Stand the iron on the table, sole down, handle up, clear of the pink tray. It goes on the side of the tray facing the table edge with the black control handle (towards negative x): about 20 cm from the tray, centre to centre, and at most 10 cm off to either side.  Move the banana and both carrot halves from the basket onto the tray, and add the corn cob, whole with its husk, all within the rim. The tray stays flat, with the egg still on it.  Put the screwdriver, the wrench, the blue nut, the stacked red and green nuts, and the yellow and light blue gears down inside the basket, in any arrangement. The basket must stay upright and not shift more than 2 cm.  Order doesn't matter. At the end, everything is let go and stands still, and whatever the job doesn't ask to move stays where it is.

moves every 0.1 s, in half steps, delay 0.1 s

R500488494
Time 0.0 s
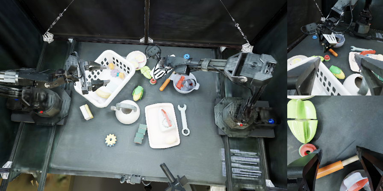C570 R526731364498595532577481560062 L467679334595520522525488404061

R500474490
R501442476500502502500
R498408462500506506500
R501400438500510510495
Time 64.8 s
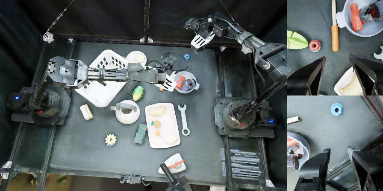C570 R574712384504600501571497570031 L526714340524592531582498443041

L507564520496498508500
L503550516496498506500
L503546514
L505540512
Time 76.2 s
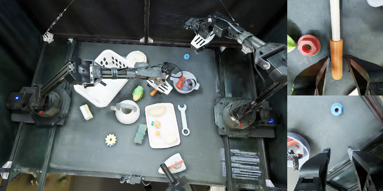C570 R574712384503600501571497570031 L519740340504600506579501439022

L502496500500500500484
L500498500500500500484
L500498502500500500484
L502496500
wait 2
L502496500
hold
L502496500
hold
L504496500
hold
L502498502
hold
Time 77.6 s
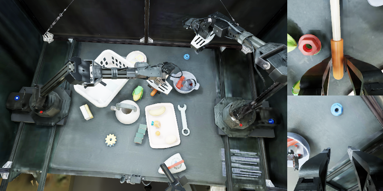C570 R574712384503600501571497570031 L519740340503600506579501439017

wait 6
L498488498
L494474494
L484442493
L474410491502498500490
L453386488502494504490
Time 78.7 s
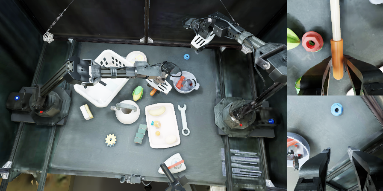C570 R574712384503600501571497570031 L517734340503600506579502439017

L435378483504492508490
L421384486504490510490
L415392482504490510490
L407412482504490510490
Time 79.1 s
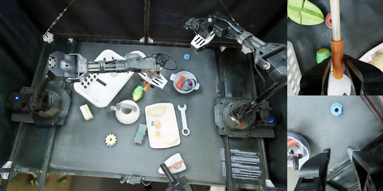C570 R574712384503600501571497570031 L507717339498600508582506444017

L403426487504490510490
L405448491504492510490
L410460492504492510490
L435476491502494508490
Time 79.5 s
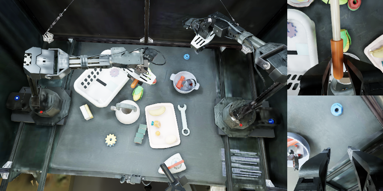C570 R574712384503600501571497570031 L490705338492599510585512449017

L434482493502494508490
L424486496504494508490
L438490497504494506490
L436490497504494506490
